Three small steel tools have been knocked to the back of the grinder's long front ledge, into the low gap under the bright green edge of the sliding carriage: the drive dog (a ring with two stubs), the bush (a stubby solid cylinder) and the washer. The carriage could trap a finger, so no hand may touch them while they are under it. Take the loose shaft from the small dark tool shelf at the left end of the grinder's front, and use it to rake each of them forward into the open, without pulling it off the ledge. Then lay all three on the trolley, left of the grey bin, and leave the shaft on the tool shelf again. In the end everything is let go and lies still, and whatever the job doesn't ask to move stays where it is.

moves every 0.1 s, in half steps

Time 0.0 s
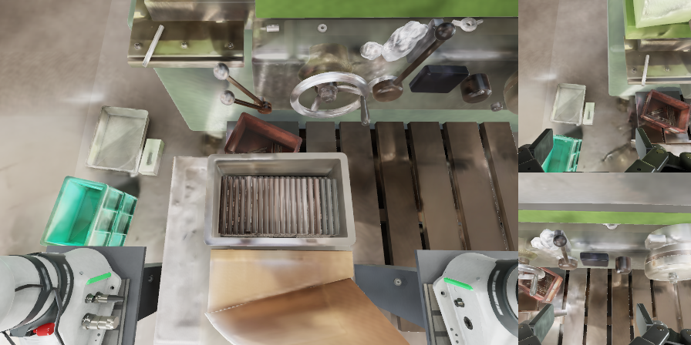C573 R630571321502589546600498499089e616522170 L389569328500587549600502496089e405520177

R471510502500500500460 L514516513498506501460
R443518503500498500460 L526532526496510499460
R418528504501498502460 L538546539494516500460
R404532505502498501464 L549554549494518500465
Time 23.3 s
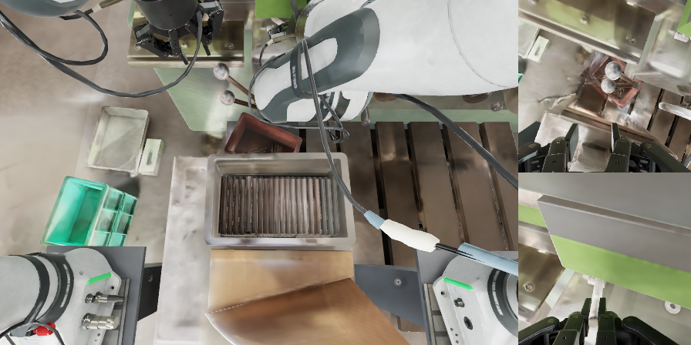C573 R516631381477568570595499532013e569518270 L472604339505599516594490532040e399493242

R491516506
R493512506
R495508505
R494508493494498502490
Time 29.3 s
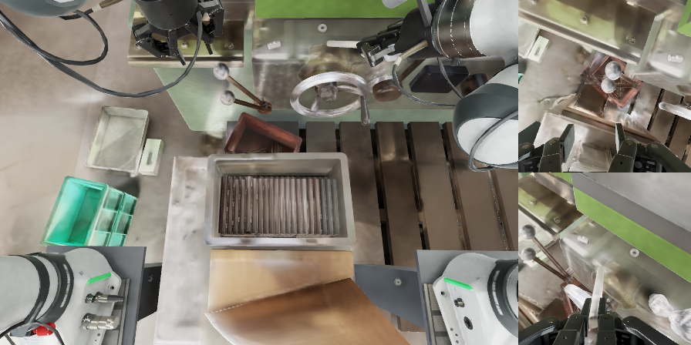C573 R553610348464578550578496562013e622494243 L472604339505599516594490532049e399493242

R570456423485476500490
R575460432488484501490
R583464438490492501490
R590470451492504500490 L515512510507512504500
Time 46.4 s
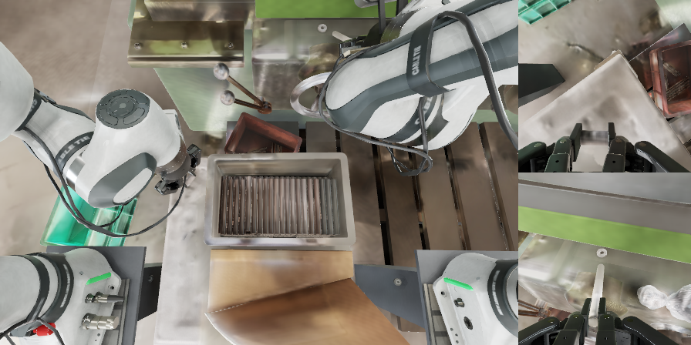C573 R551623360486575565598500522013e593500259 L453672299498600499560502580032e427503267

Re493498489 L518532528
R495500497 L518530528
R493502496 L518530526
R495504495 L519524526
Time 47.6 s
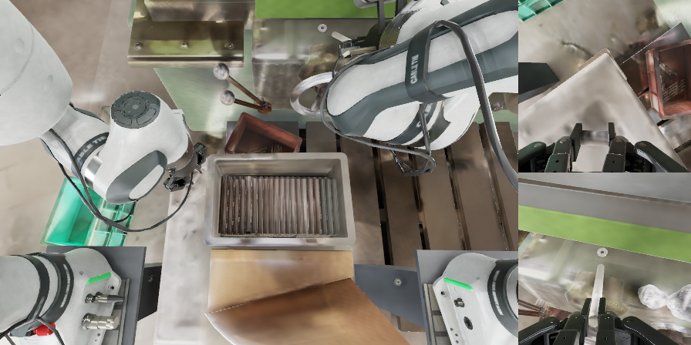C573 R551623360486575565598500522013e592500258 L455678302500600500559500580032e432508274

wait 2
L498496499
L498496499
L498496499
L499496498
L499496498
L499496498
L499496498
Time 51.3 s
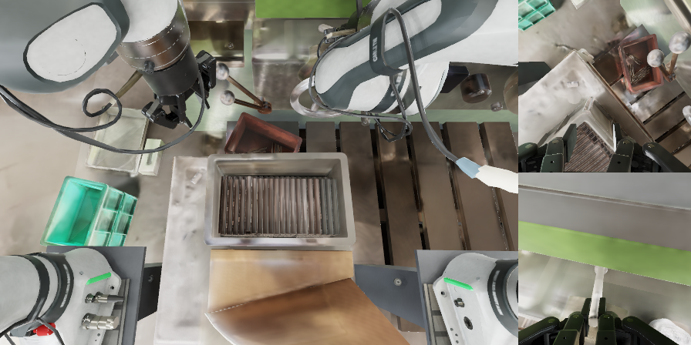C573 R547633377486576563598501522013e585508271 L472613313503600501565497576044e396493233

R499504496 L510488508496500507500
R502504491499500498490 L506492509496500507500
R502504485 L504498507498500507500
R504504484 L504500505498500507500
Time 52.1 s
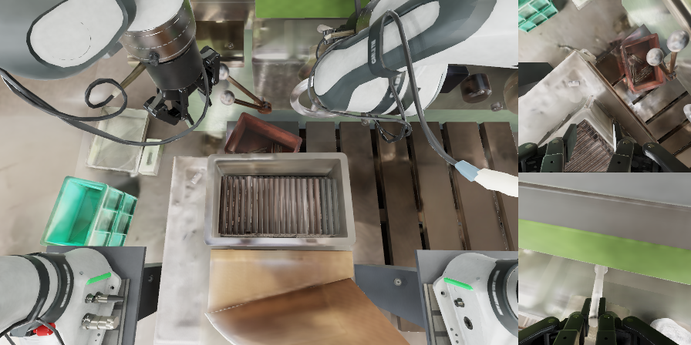C573 R547633377485576563598500522013e584508271 L473611314501600500566499575044e397493235

R507504488 L500502506
R507504488
R508504490
R506504492
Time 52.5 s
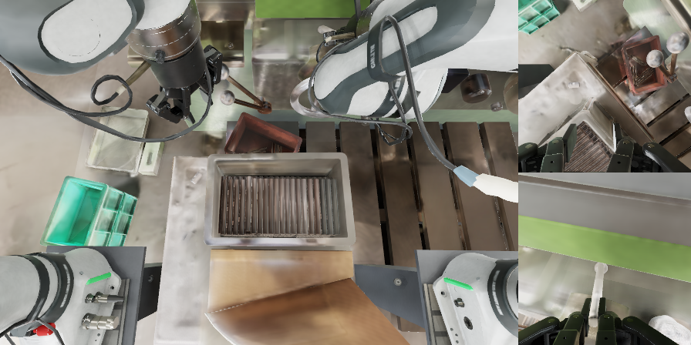C573 R547633376486576563598500522013e584508270 L473612315500600500566501575044e399493236

R505502495
R503500495
hold
L499498496
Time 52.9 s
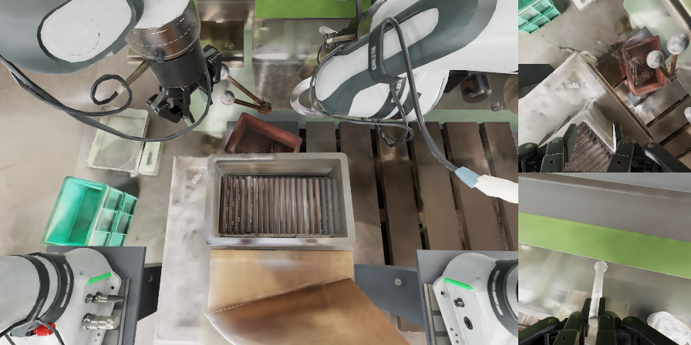C573 R548634375486577563598500521013e584508270 L473611315500600500566501575044e398493236

hold
hold
hold
hold
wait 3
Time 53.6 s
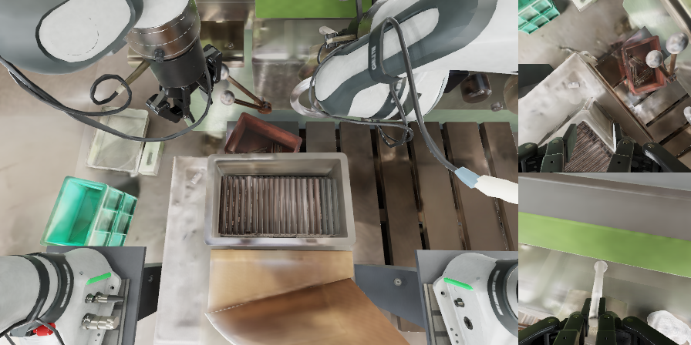C573 R548634375486577563598500521013e584508270 L473611315500600500566500575044e398493236

L497502497
L497502497
L498502499
hold
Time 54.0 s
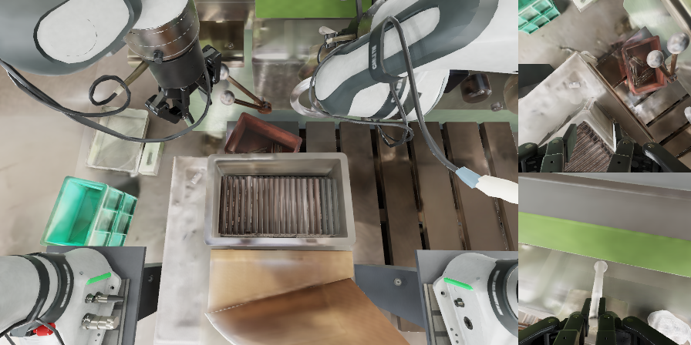C573 R548634375486577563598500521013e584508270 L473611314500600500566500575044e398493236

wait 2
R486498502500496500490
R473498501500494500490
R461498502500492500490
R453500502500490500490
R454500504499490498490
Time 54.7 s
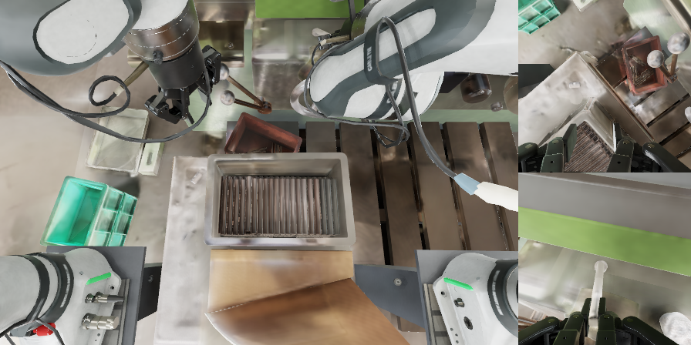C573 R543633373484577561597501525013e583508269 L472611314500600500566500575044e398493236

R454500506499490498490
R455500504499490498490
R457502501502490499490
R464504495502492499490
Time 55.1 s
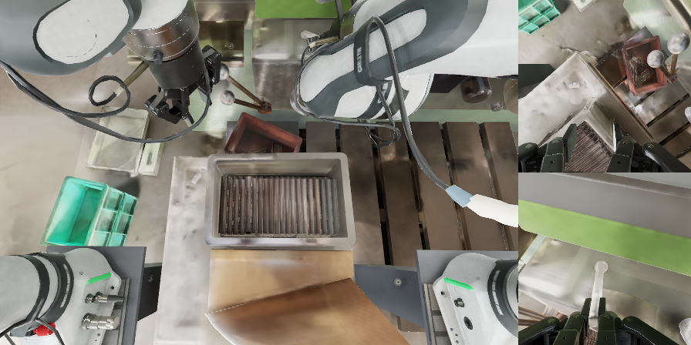C573 R536633372481578559595501530013e582508268 L472611314500600500566500575044e398493236

R466506491501490498490
R467506484501490498490
R467504478502490499490
R471504471502490499490
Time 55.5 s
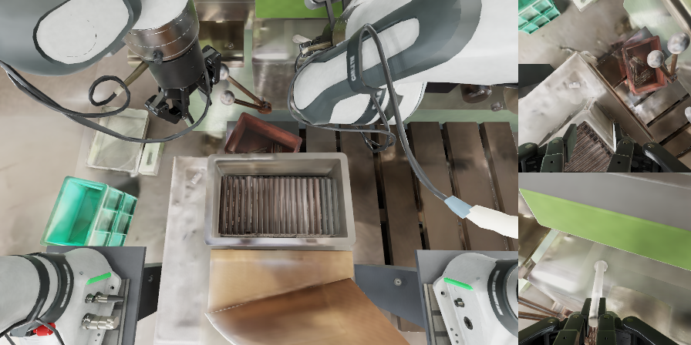C573 R532633369478578558594501534013e581508267 L472611314500600500566500575044e398493236

R478502467502490499490
R486502462501490498490
R489500459501490498490
R490500457501490498490
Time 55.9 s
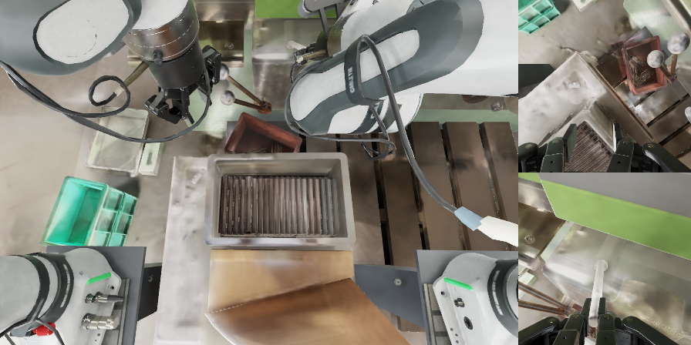C573 R529633364476579557593501537013e581507265 L472611314500600500566500575044e398493236

R490500455502488499490
R492500465504490499490
R498500478504494499490e505494495
R505470488
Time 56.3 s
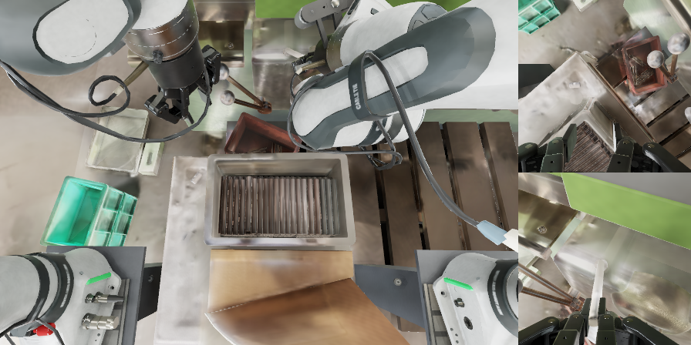C573 R527633359475579556591500541013e583506263 L472611314500600500566500575044e398493236

R507440494
R521428480
R536426463
R540446458503498503490
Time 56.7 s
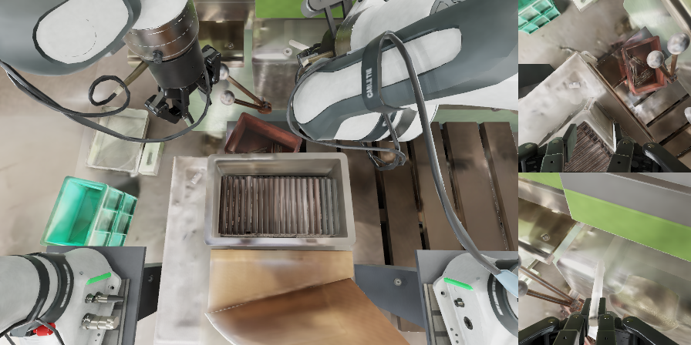C573 R529625357475578557591500541013e586502257 L472611314500600500566500575044e398493236

R543466461
R540480471
R530486481
R522486488
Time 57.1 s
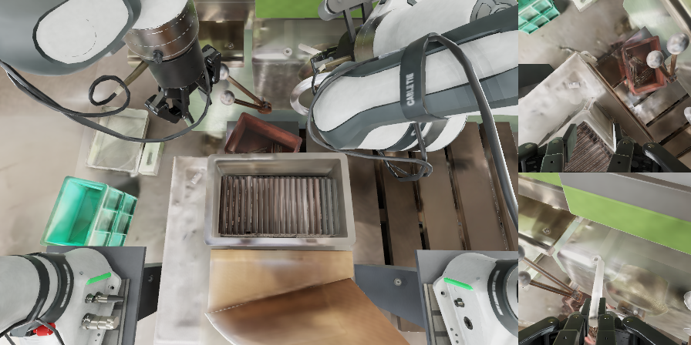C573 R534622352474579556591501541013e592498253 L473611315500600500566500575044e398493236

R519484493
R517484493506498500490
R515482496506498500490
R512484499506500500490
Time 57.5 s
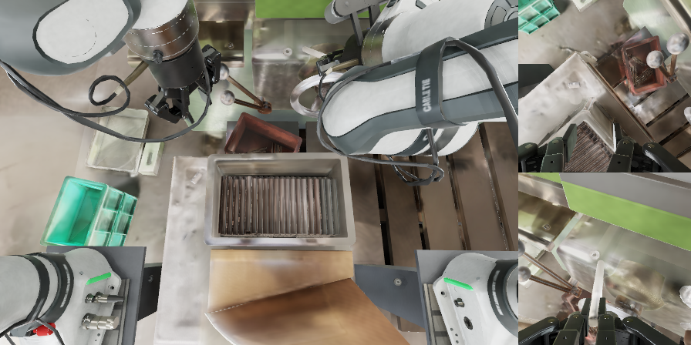C573 R537622350474579555591501541013e594498251 L473611315500600500566500575044e398493236

R507484502506500500490
R504486505506500500490
R504488507506500500490
R504488507506500500490
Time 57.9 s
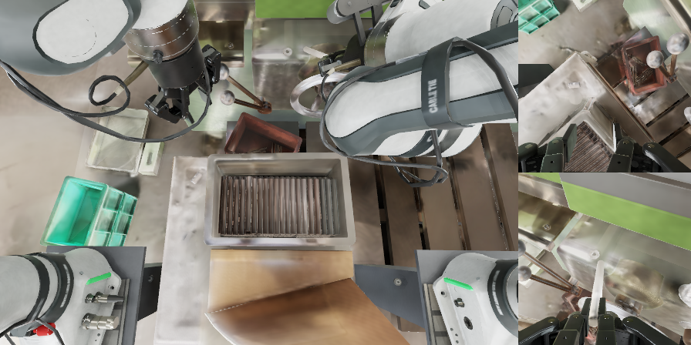C573 R537621350474579556591501541013e595497251 L473611315500600500566500575044e398493236

R504488507506500500490
R502490508506500500490
R502492506
R501496502
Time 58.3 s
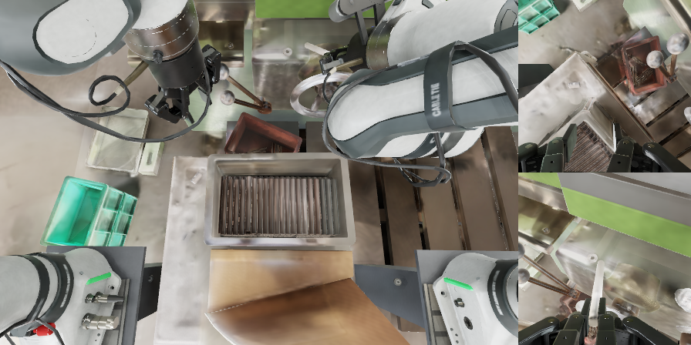C573 R538620351474577558591500542013e595497251 L473611315500600500566500575044e398493236

hold
hold
hold
hold
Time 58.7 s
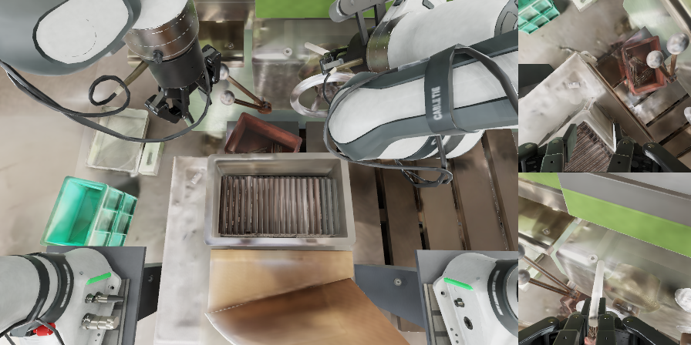C573 R537620351474577558591500541013e595497251 L473611315500600500566500575044e398493236

hold
hold
R485492483501492502490 L520488511
R470482465502484501490 L540474524
R461474447503478503490 L558462536500502500500
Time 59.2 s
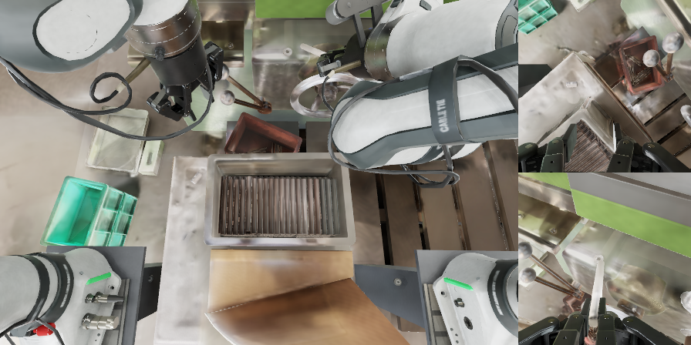C573 R535619349472577557590500544013e596497250 L474610315500600501566499575044e398493236

R456470437503476503490 L570456545
R457468433503476503490 L574460544494502502500
R461466434503476503490 L578466543490500503500
R459466434503474503490 L583476539488500501500
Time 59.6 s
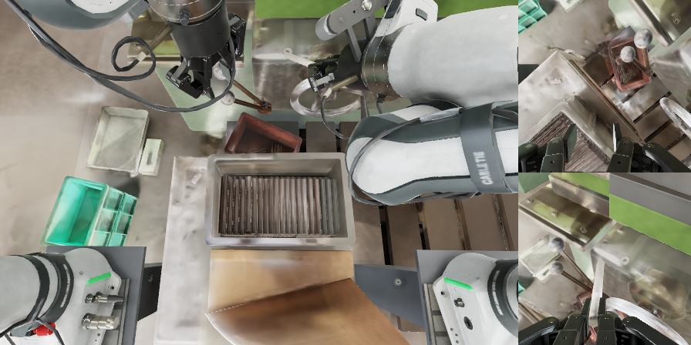C573 R527614339462575554582500557013e601495246 L484603322503600503567496574044e403493240

R459468432503474503490 L589484536487498499500
R458470431503474503490 L593494531485498500500
R459470432503476503490 L597500528485498498500
R458470437501476504490 L598504525484498496500
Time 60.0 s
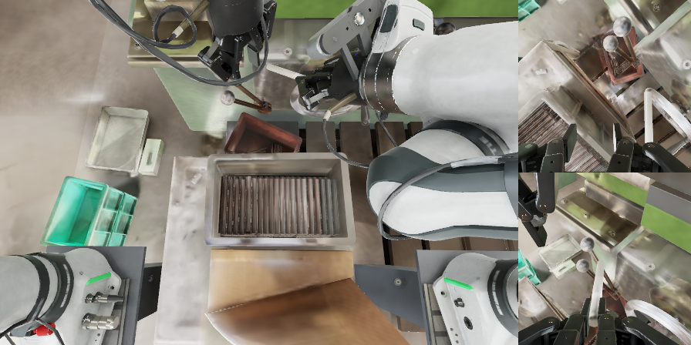C573 R519610329453573550573500568013e607494242 L496601327505600501567496574044e411494248

R461470442501478502490 L593506522484498496500
R474478459501484502490 L573506515485498498500
R487488476498490501490 L550520507488500501500
R497496490 L531530500490500503500
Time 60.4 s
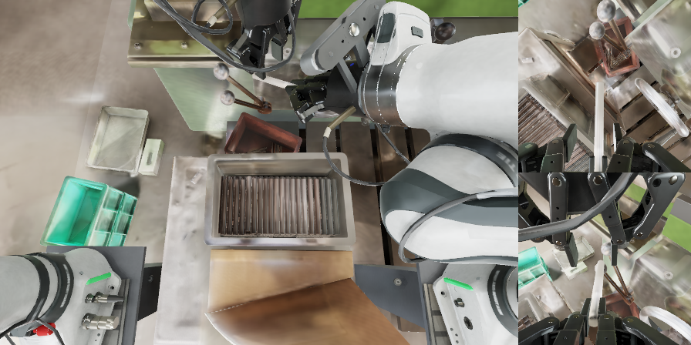C573 R515606323448571548567499574013e610493240 L505603330507600497567497574044e417496254

L519536495490500503500
L515528494492500502500
L515524496
L518522497
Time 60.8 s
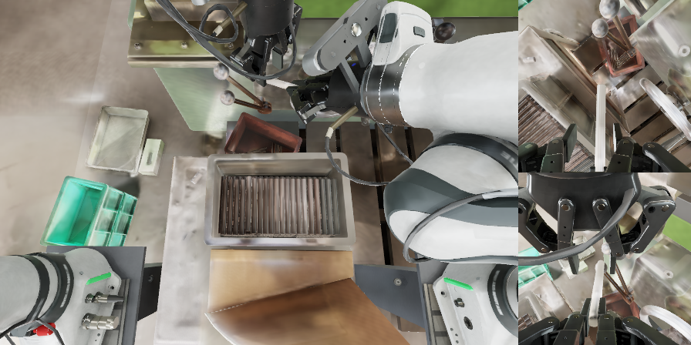C573 R516606322448571547567500574013e611493240 L505607330505600495567500574044e419497256

L518522497
R496498501 L518524497
R495498504 L518524497
R495498504 L515526496
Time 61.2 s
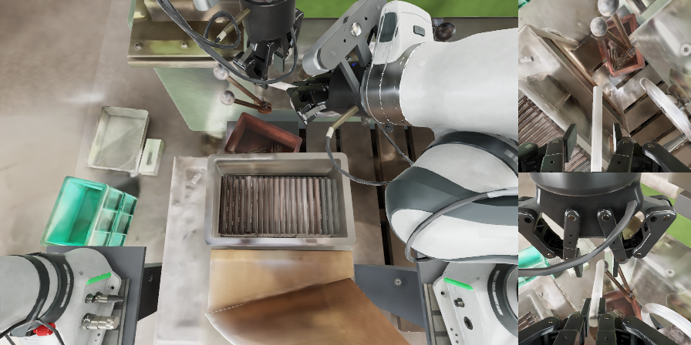C573 R516606322448572546567501575013e612493240 L506609330505600495567500574044e420498257

R497500505 L514524496
R497500505 L513518494
R499502504 L511512495
L511508493
